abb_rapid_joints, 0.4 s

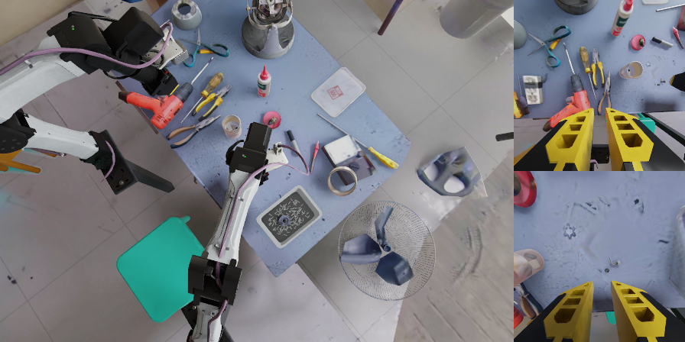R joints 41 133 120 -69 0 48, 362 11 74, 9 9 -99, -11 -99 -10, 22. L joints -2 79 83 -72 1 -9, 298 296 233, 37 -3 -93, 11 -99 8, 16. Camera 279 -132 903, 11 16 -98, 83 -56 0
T_ROB_R: MoveAbsJ [41.2,133.4,119.9,-69.2,-0.5,48.0], vmax, fine, tool0;
T_ROB_R: g_MoveTo 22.4;
T_ROB_L: MoveAbsJ [-2.0,79.1,83.1,-72.2,1.3,-9.3], vmax, fine, tool0;
T_ROB_L: g_MoveTo 15.5;

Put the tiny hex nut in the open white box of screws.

T_ROB_R: MoveAbsJ [42.0,136.0,119.5,-68.7,-0.4,50.2], vmax, fine, tool0;
T_ROB_R: g_MoveTo 21.7;
T_ROB_L: g_MoveTo 15.3;
